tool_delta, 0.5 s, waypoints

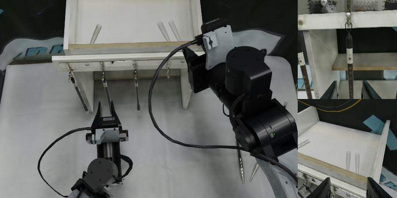R 94 601 373, -40 35 85, 91 0 43, 40. L -110 804 322, -9 -12 99, 99 3 10, 28. Camera 1058, 0 92 39, 100 0 0

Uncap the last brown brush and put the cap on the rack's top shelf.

R500500500500500500501 L506498483499501500501
